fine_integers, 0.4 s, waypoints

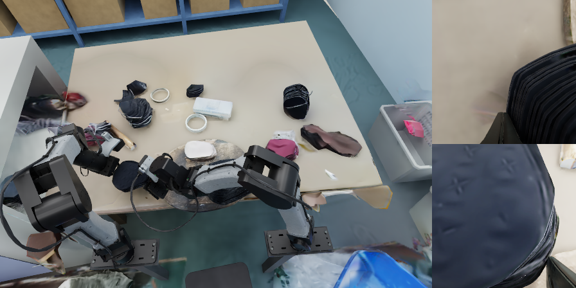R 223 201 69, 38 69 -61, 87 -49 0, 62. L 272 317 66, 17 -37 -91, -46 -85 26, 0. Camera -162 -13 861, 54 -2 -84, -7 -100 -2
22335,20143,6874,-21347,-12500,-10493,6207,27154,31689,6573,27116,-6281,3663,0

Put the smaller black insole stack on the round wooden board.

20178,12965,9830,-23684,-7167,-12411,6126,26619,20616,6925,24690,-10533,2552,0
